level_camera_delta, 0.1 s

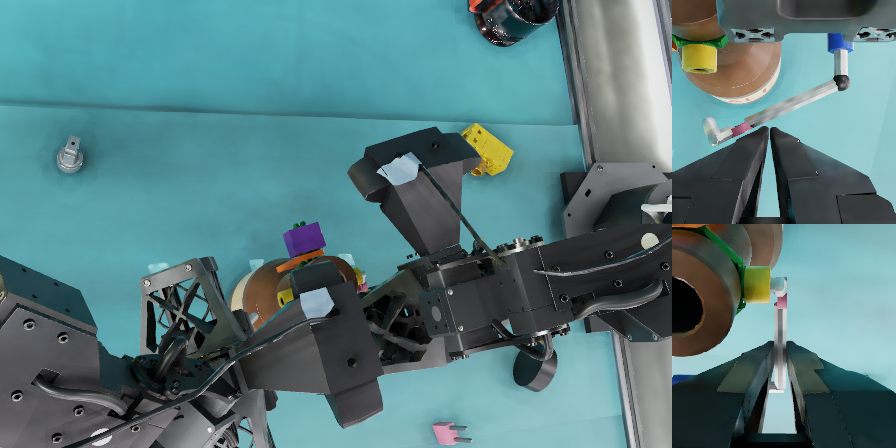R 260 556 62, -1 100 0, 93 0 37, 4. L 157 570 36, 54 82 20, 36 -1 -93, 0. Camera 696, 36 90 23, 93 -37 0

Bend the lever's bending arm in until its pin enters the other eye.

R500500500500500500496 L508497509501498499500
